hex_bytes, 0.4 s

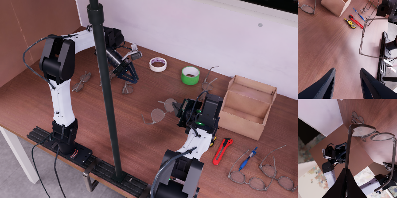R 95 792 741, -53 26 81, -36 79 -50, 3. L -58 813 900, 70 61 -37, -7 -46 -89, 39. Camera 1021, 0 72 70, 100 0 0

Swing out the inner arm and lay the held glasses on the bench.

99E8F56DE788987AA3FFF85460379E98368E52B941
